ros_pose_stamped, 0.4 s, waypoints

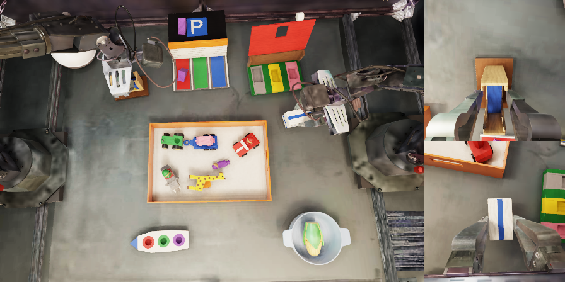R 99 -242 52, -7 51 -86, 98 19 4, 35. L 220 212 41, 0 0 -100, 99 13 0, 33. Camera -108 -17 725, 22 1 -98, -4 -100 -2
right_pose: {position: {x: 0.0986, y: -0.2424, z: 0.0522}, orientation: {x: -0.608, y: -0.747, z: -0.184, w: 0.196}}
right_gripper: {position: 0.0346}
left_pose: {position: {x: 0.2202, y: 0.2122, z: 0.0407}, orientation: {x: 0.661, y: 0.750, z: 0.000, w: 0.003}}
left_gripper: {position: 0.0327}

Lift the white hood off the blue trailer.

right_pose: {position: {x: 0.0946, y: -0.2526, z: 0.0322}, orientation: {x: -0.623, y: -0.737, z: -0.172, w: 0.200}}
right_gripper: {position: 0.0246}
left_pose: {position: {x: 0.2199, y: 0.2123, z: 0.0406}, orientation: {x: 0.660, y: 0.751, z: 0.001, w: 0.002}}
left_gripper: {position: 0.0338}
